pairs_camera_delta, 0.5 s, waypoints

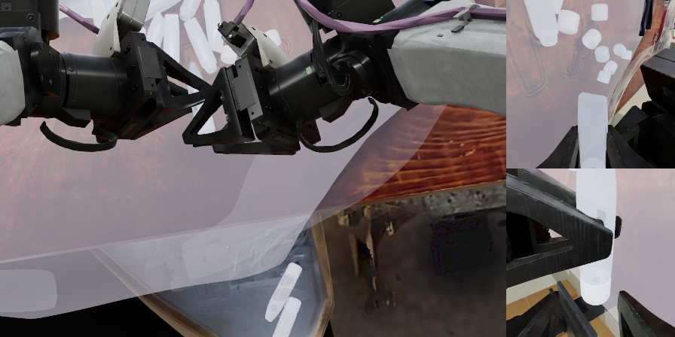R -41 -29 658, -80 38 46, 55 15 82, 40. L -57 -71 678, 79 0 61, 56 -39 -73, 16. Camera 689, 0 -31 -95

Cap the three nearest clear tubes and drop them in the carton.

R: position x=+90 y=-33 z=-36 rotation rx=+3.7 ry=+12.3 rz=-3.4 grip=+1 | L: position x=+1 y=+13 z=-7 rotation rx=-1.1 ry=-1.2 rz=+2.0 grip=-16
